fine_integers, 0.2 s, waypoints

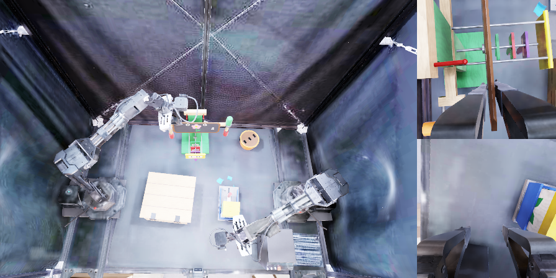R -170 -167 118, 0 3 -100, 98 18 1, 42. L 266 99 328, 2 -53 -85, -100 -3 0, 5. Camera -228 18 1229, 42 -4 -91, 1 -100 5
-17000,-16723,11774,-19945,-24028,-440,4236,26641,9899,32773,19383,-18765,5558,473

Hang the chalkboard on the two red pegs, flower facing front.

-16965,-16823,11769,-19998,-24037,-373,4338,27338,10194,33273,19431,-18761,5573,0
